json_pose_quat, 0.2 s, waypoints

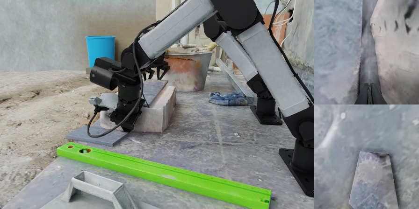R 448 -472 71, 22 -12 -97, -45 -89 0, 97. L 443 49 18, 18 -47 -86, -17 -88 44, 2. Camera 247 797 305, 14 -95 -27, -99 -14 0
{"right": {"position": [0.448, -0.472, 0.071], "rotation": [0.030, 0.965, -0.230, 0.123], "gripper": 0.097}, "left": {"position": [0.443, 0.049, 0.018], "rotation": [0.238, 0.963, -0.063, 0.110], "gripper": 0.002}}

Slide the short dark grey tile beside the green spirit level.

{"right": {"position": [0.448, -0.471, 0.071], "gripper": 0.098}, "left": {"position": [0.442, 0.048, 0.012], "rotation": [0.234, 0.964, -0.064, 0.108]}}
